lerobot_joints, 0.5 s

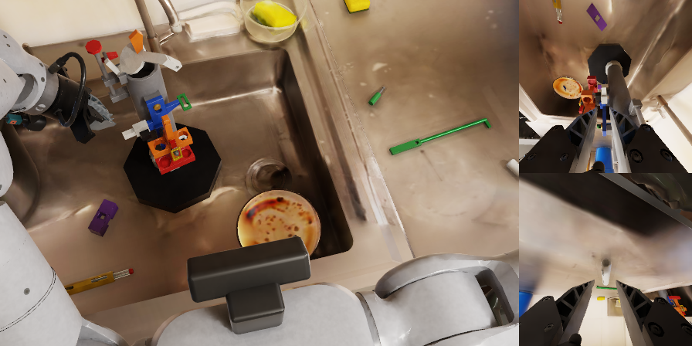R joints 81 -19 -171 -63 -63 43 -67, 183 -627 201, 63 32 -70, -43 90 2, 32. L joints -53 -80 97 -92 68 14 53, 464 165 325, 12 -47 -87, 97 25 0, 18. Camera -71 19 1115, 43 -9 -90, -21 -98 0
{"right_j1.pos": 81.5, "right_j2.pos": -18.7, "right_j3.pos": -171.1, "right_j4.pos": -63.2, "right_j5.pos": -63.1, "right_j6.pos": 42.9, "right_j7.pos": -67.4, "right_grip.pos": 38, "left_j1.pos": -53.5, "left_j2.pos": -80.4, "left_j3.pos": 97.1, "left_j4.pos": -91.9, "left_j5.pos": 67.8, "left_j6.pos": 13.9, "left_j7.pos": 52.5, "left_grip.pos": 21}

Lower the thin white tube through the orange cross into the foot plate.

{"right_j1.pos": 79.0, "right_j2.pos": -16.0, "right_j3.pos": -163.6, "right_j4.pos": -64.1, "right_j5.pos": -69.9, "right_j6.pos": 39.6, "right_j7.pos": -60.8, "right_grip.pos": 37, "left_j1.pos": -53.5, "left_j2.pos": -80.4, "left_j3.pos": 97.1, "left_j4.pos": -91.9, "left_j5.pos": 67.8, "left_j6.pos": 13.9, "left_j7.pos": 52.5, "left_grip.pos": 22}
